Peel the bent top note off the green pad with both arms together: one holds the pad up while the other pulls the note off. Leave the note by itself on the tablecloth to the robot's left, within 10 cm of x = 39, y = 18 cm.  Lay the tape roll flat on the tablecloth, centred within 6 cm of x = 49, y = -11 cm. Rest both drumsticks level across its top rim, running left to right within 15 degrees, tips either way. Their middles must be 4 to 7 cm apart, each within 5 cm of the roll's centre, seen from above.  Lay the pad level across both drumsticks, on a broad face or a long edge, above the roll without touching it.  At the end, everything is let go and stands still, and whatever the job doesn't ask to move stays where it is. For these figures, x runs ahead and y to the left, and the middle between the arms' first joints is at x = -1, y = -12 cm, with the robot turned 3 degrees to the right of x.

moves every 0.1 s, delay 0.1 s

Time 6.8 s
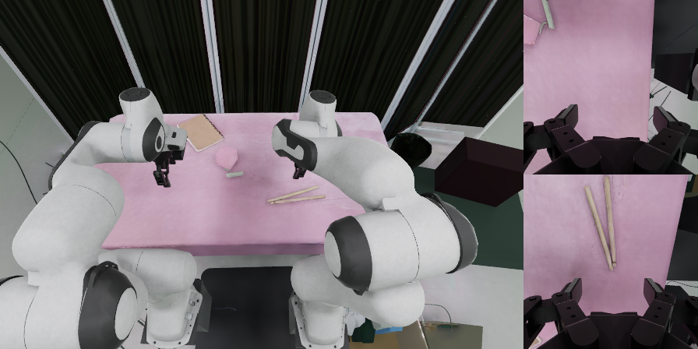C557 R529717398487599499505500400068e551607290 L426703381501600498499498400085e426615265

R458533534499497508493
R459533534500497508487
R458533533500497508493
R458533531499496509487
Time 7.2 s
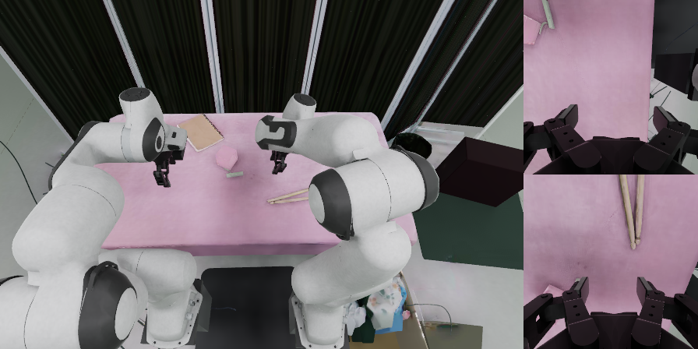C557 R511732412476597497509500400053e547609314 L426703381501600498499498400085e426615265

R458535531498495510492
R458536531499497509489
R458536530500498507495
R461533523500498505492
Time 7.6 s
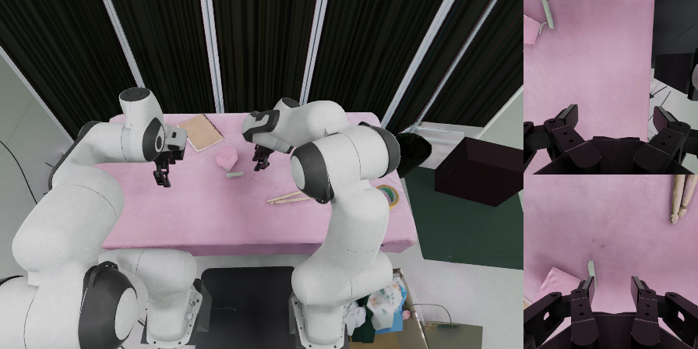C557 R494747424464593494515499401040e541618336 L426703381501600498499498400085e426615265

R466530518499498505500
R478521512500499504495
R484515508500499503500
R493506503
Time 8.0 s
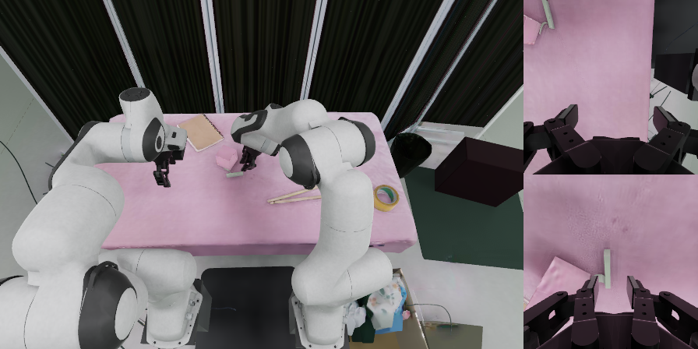C557 R481758430459591492517499402033e537627348 L426703381501600498499498400085e426615265

R497502501
hold
hold
hold
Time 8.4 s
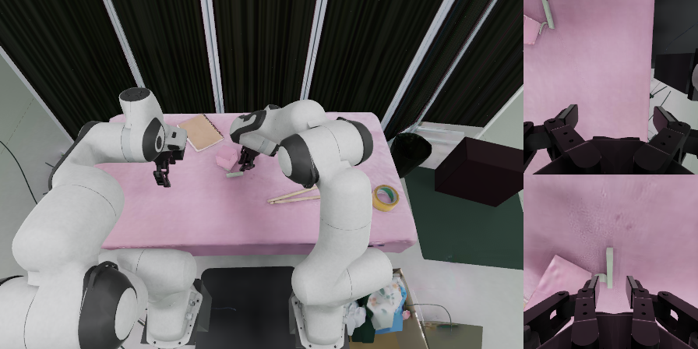C557 R480759430458591492518500402032e536629350 L426703381501600498499498400085e426615265

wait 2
R497511501
R494522503
R490532504
R488532503
R490520501
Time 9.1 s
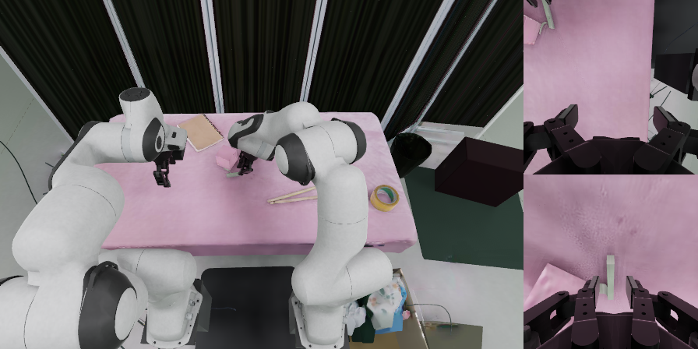C557 R478768430458590491518499402032e535633354 L426703381501600498499498400085e426615265

R494511501
R498503502501500500468
R499502502500500500468
R499502501500500500472
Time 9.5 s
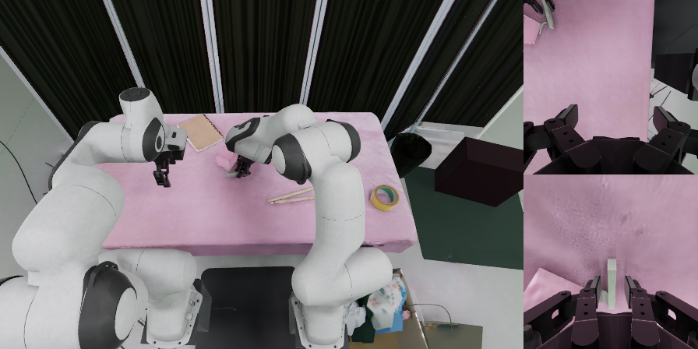C557 R476772430458590492518500402024e533636356 L426703381501600498499498400085e426615265

R499502501500500500481
R499501501500500500491
R499501501500500500491
R499501501500500500491
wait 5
R500489497 L506506509501501496494
R501478494500499500491 L511512518502503492494
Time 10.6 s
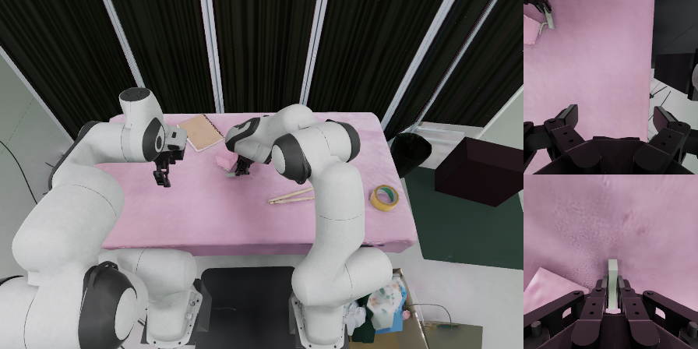C557 R475772430458590492518500402009e533635356 L427703382501600498498498400084e425614266

R505458483500494500491 L519523532504505486486
R510449476500490499491 L524528540505506482489
R512449474500490499491 L528531547507507479479
R511454477500491500491 L530532548507508477486
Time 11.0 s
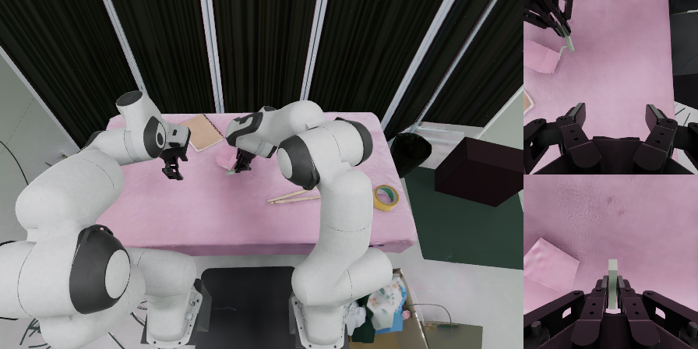C557 R477755424459590488528500404009e536626347 L435712395523597504491506401067e422610281

R508468482500493500491 L532533547508509474471
R507478488500496500491 L532532544508509473481
R503492494 L518519528505505483484
R502498497 L518518522503503490484
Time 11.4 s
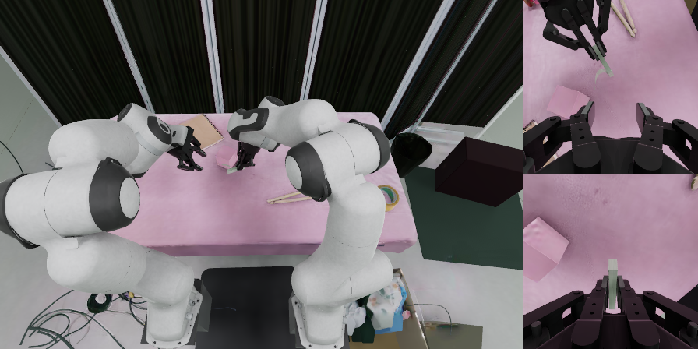C557 R479743418460590485536500407009e539619337 L447726412555583508484521403043e421608308

L524519521503504490493
L523526519503503491490
L516523513502502494500
L507502504502501496500
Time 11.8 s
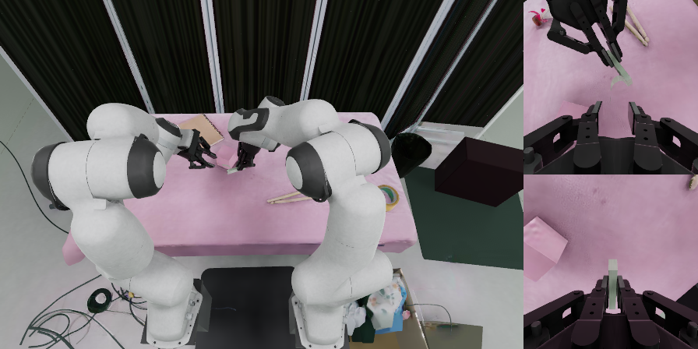C557 R479743418460590485536500407009e539618336 L455735420565576508482526405029e428610324

L501498500
hold
hold
hold
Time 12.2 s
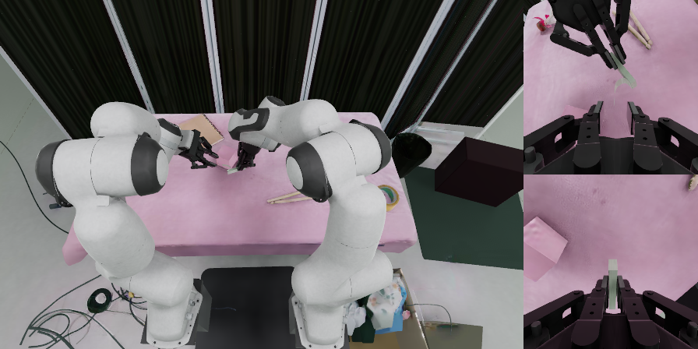C557 R480743417460590485536500407009e539618336 L456735420567574509482528406028e428611326

hold
L507506501500500500494
L513513502500500500494
L518519503500500500491
L517520504500500500494
L510512504501499500494
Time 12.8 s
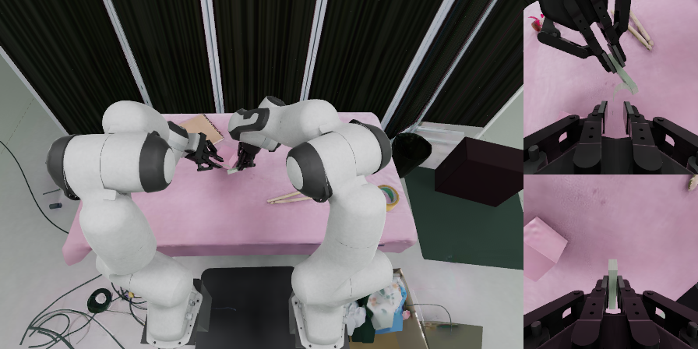C557 R480743417460590485536500407009e539618336 L462740420567574508482527406018e431612329

L504507503
L501502501501500500485
L501502500500500500486
L501502500500500500490
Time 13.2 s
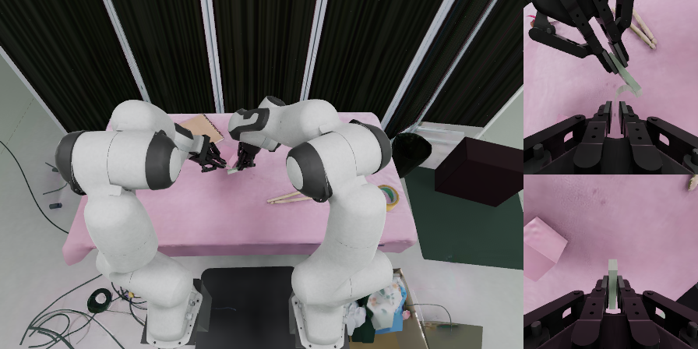C557 R480743417460590485536500407009e539618336 L464742421567574509482528406006e433614332

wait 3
L497501502
L493501502
L486501503
L481501503
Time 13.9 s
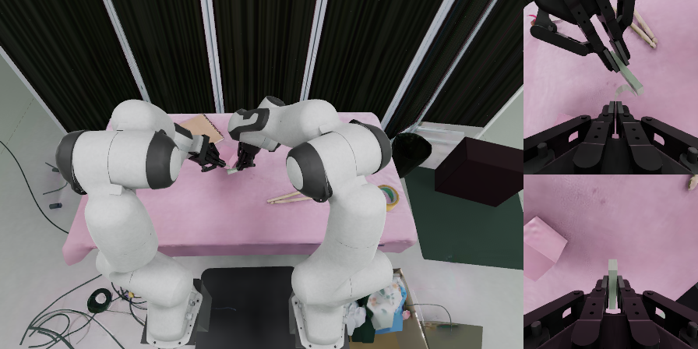C557 R479743417460590485536500407009e539618336 L462743422567574509482528406002e432614332

L480500503
L482499504
L490500502
L497500500
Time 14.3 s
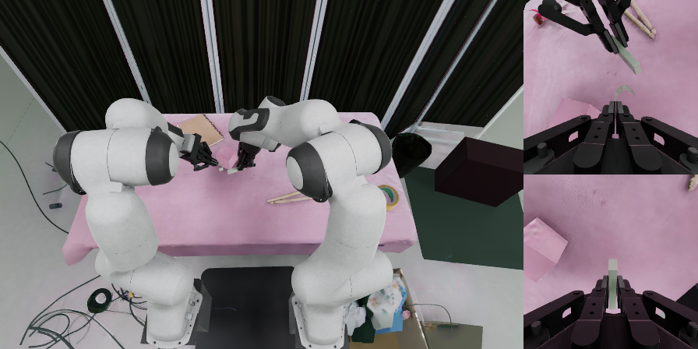C557 R480743417460590485536500407009e539618336 L455743423567574509482528406002e431614334

hold
hold
hold
hold
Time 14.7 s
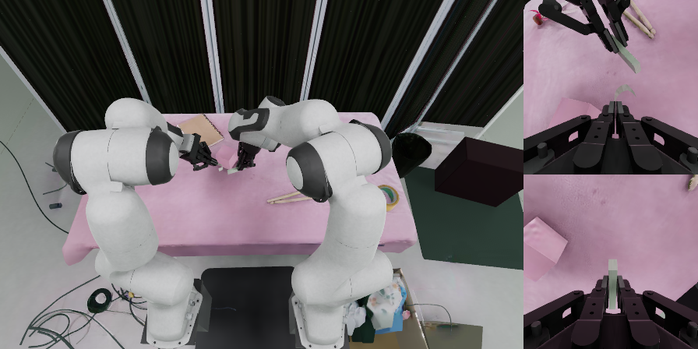C557 R480743417460590485536500407009e540618336 L455743423567574509482528406002e431614334

R511502502500499500491 L488502494
R521505505500498500491 L477504488
R539509508499496500491 L460505478
R548511510499495499491 L453505472
R555512512500494500491 L446508469
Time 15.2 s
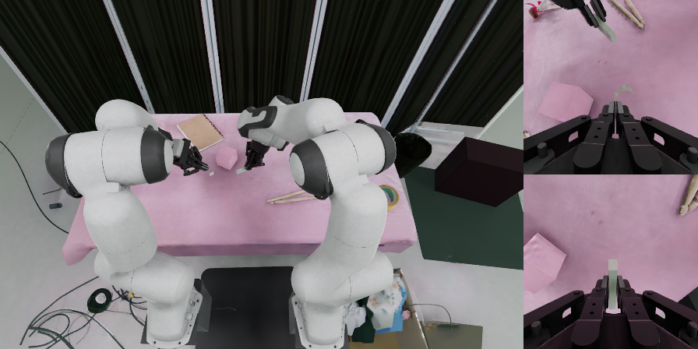C557 R491745420461590483540500408009e542619338 L443745417567574509482528406002e428614333

R556513513500493500491 L445511468
R556516512500493500491 L446516469
R556518514500493500491 L447521470
R554522513500492500491 L458533477
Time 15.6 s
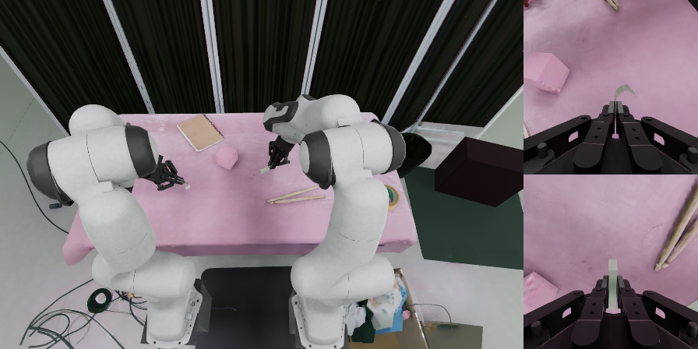C557 R515751425463591479549500413009e548622343 L419751403567574510482528406002e421614334

R553525512499492500491 L469542484
R539533509499494500491 L488542495
R526537507500495500491 L498535502
R509533504500497500491 L503520505
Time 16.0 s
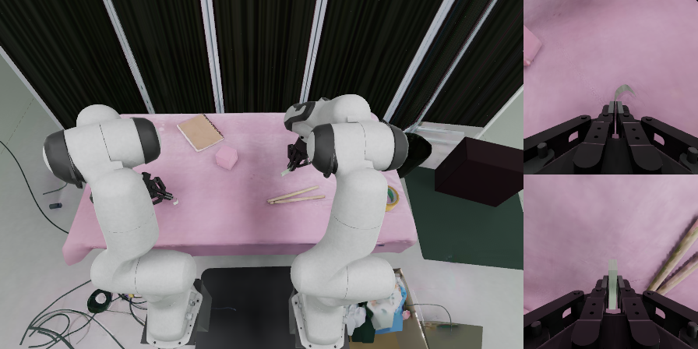C557 R535763429465590475557500418009e554629352 L408767397567574508482527406002e418622347

R502525503 L499513502
R499513502 L499505501
R499507501
R499503501 L501500502
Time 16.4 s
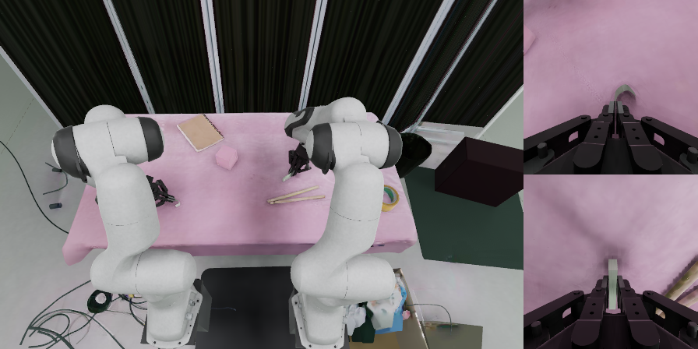C557 R537772429466590474559499419009e555634357 L409772397567574509482528406002e418626351

R500502501
hold
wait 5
R500500500500499500519 L500500500500500500516
R500500500500499500519 L500500500500500500516
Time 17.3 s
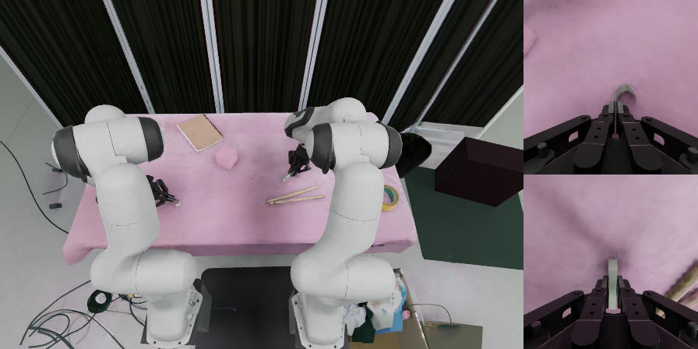C557 R536772430465590474559500419009e555635358 L409772398567574509482528406002e418626351

R500499500500500499519 L500499500500500500516
R500498500500500499510 L500499500500500500511
R500487499 L491489499
R500476499 L482479498
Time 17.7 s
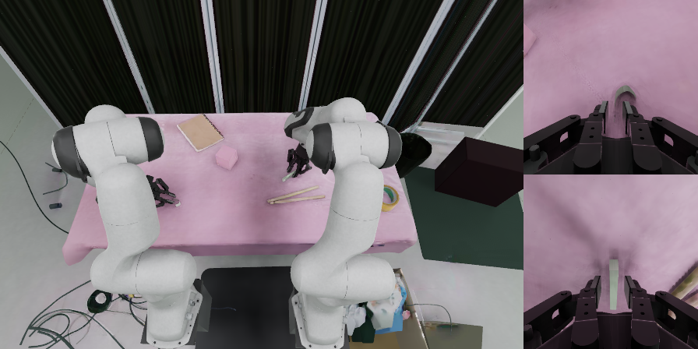C557 R536772430465590475559500419028e555635358 L409772398567574509482528406018e418626351

R515463491500504497500 L476461497500500499507
R530460484501507495500 L479452496499500499507
R548472474502510492505 L487460496499500500509
R554485471503513490505 L494473497499500500505
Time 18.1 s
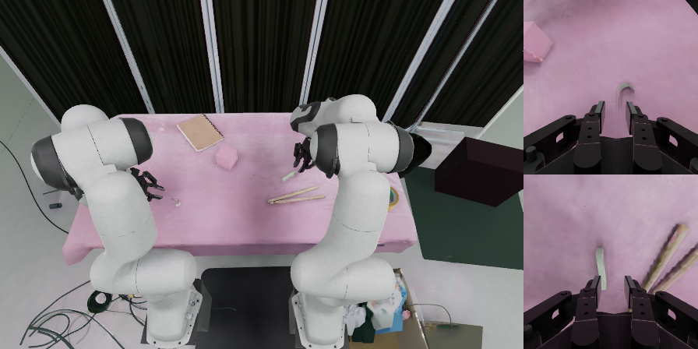C557 R545758427468592479553499415029e556625348 L399757397567574510482529406025e415619341

R558498469503512491506 L499491496499501500505
R557499469502509492500 L500497499
R559498471502509493505
R558499472502509493500
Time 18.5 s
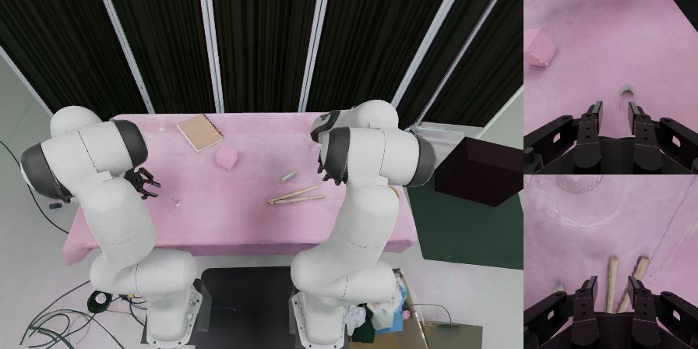C557 R570756415477596487537497407036e559618337 L399752396567574509482528406030e415616336

R557500470502509493500
R557499471502509493500
R557498471502509493500
R557499470502509493500
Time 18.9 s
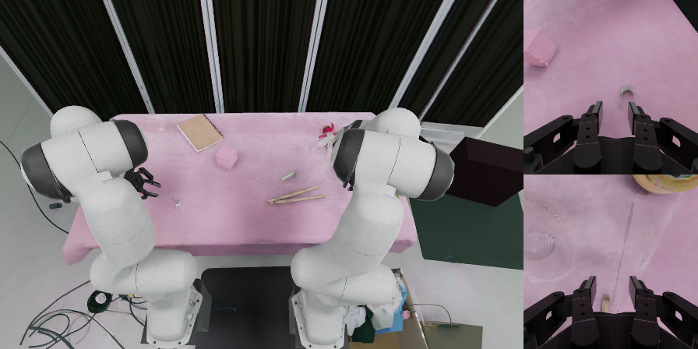C557 R595756404485599493523497403039e563615331 L399752396567574509482528406030e415616336

R557500471502509493507
R556500471502509493507
R550499475502508494506
R545499477502507494500
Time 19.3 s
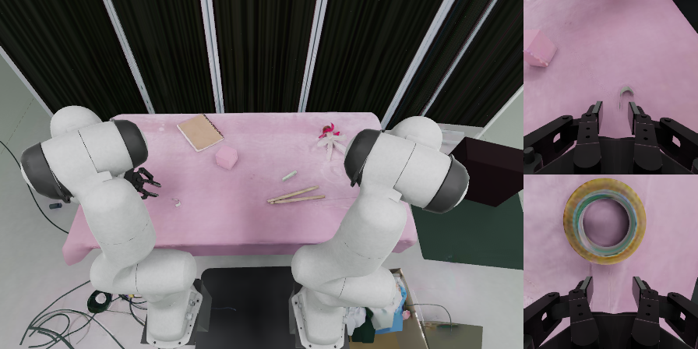C557 R619756392494600498509499400046e568615327 L399752396567574509482528406030e415616336

R531500484501504496500
R521501489500503497500
R508500496
R502500499
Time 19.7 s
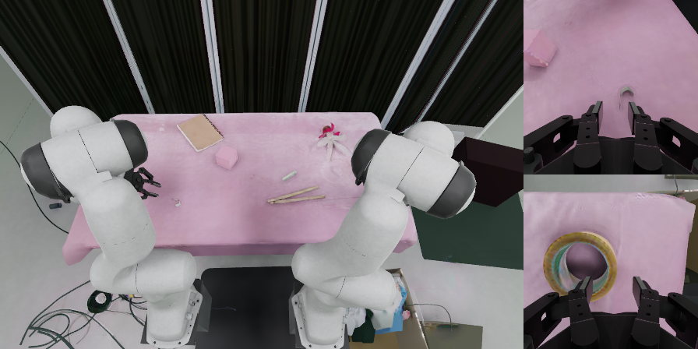C557 R632756386499600500502500400047e570615326 L399752396567574509482528406030e415616336

R499500500
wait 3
R502511500
R505522500
R505531501
